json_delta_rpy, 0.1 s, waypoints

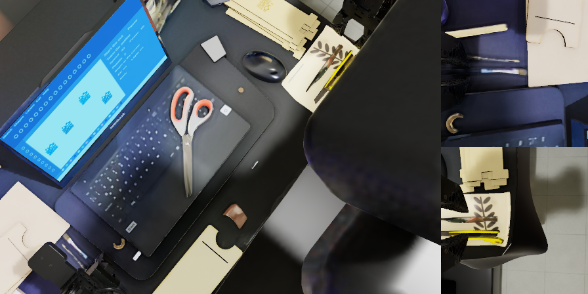R 194 -368 111, 0 1 -100, -100 -4 0, 32. L 309 351 14, 34 -1 -94, -4 -100 0, 16. Camera 138 134 1007, 13 -16 -98, -77 -64 0

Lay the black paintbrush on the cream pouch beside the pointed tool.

{"right": {"position": {"x": 0.9, "y": 0.2, "z": -0.1}, "rotation": {"roll": -0.5, "pitch": 0.0, "yaw": 0.4}, "grip": 0.34}, "left": {"position": {"x": -0.3, "y": 0.1, "z": 0.9}, "rotation": {"roll": -0.1, "pitch": -0.2, "yaw": 0.4}, "grip": 0.00}}
